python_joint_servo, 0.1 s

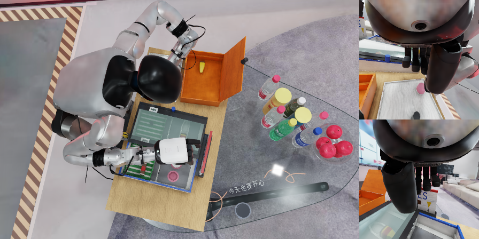R joints -2 -22 -16 -50 -73 -10 4, 242 -111 329, 37 21 -90, 84 33 42, 49, tips 7 80 205, -10 182 199, -14 78 131, -32 79 122, -52 87 115. L joints -63 79 -44 2 81 -77 42, 34 148 258, -64 24 -73, 42 90 -7, 50, tips -54 -83 192, -71 -185 184, -50 -79 119, -66 -79 108, -83 -83 96. Camera 234 -315 1457, -4 27 -96, 99 16 0
right.servo_j([-0.031, -0.383, -0.286, -0.873, -1.279, -0.177, 0.074])
right.gripper.move(0.049)
right.move_thumb(0.007, 0.080, 0.205)
right.move_index(-0.010, 0.182, 0.199)
right.move_middle(-0.014, 0.078, 0.131)
right.move_ring(-0.032, 0.079, 0.122)
right.move_little(-0.052, 0.087, 0.115)
left.servo_j([-1.106, 1.388, -0.768, 0.033, 1.407, -1.336, 0.739])
left.gripper.move(0.050)
left.move_thumb(-0.054, -0.083, 0.192)
left.move_index(-0.071, -0.185, 0.184)
left.move_middle(-0.050, -0.079, 0.119)
left.move_ring(-0.066, -0.079, 0.108)
left.move_little(-0.083, -0.083, 0.096)

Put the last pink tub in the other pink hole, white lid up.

right.servo_j([-0.040, -0.435, -0.301, -0.812, -1.350, -0.246, -0.077])
right.gripper.move(0.057)
right.move_thumb(0.007, 0.081, 0.206)
right.move_index(-0.010, 0.181, 0.199)
right.move_little(-0.051, 0.087, 0.115)
left.servo_j([-1.108, 1.396, -0.771, 0.036, 1.384, -1.339, 0.711])
left.move_thumb(-0.054, -0.084, 0.192)
left.move_index(-0.071, -0.184, 0.185)
